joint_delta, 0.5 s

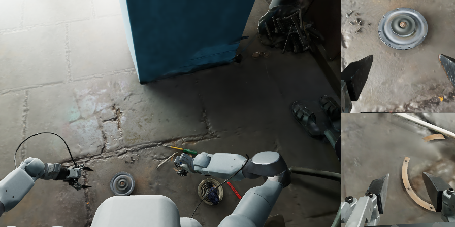R joints 2 51 -93 83 64 -18 -2, 400 -129 60, 16 33 -93, 90 -44 0, 45. L joints 25 -19 50 -72 -31 -28 55, 328 333 171, 0 -69 -72, -100 0 0, 81. Camera 38 -50 1453, 46 -2 -89, -2 -100 2

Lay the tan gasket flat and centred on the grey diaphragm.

R467530498444497528494484 L500500500500500500500499
